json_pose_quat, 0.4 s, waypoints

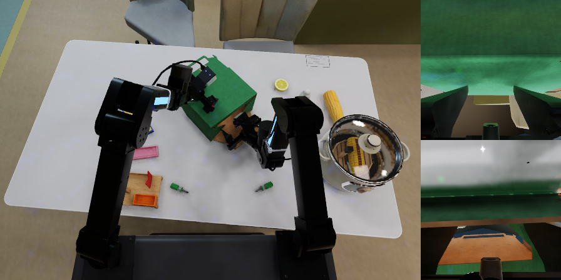R 443 -101 33, 70 61 -38, -65 76 4, 83. L 521 -22 136, 44 -60 -66, 81 59 0, 70. Camera -3 -4 912, 40 -2 -92, -4 -100 0
{"right": {"position": [0.443, -0.101, 0.033], "rotation": [0.518, -0.278, 0.782, 0.207], "gripper": 0.083}, "left": {"position": [0.521, -0.022, 0.136], "rotation": [0.364, 0.411, 0.815, -0.187], "gripper": 0.070}}

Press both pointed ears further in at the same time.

{"right": {"position": [0.459, -0.104, 0.035], "rotation": [0.529, -0.267, 0.784, 0.185], "gripper": 0.084}, "left": {"position": [0.504, -0.011, 0.114], "rotation": [0.336, 0.405, 0.830, -0.184]}}
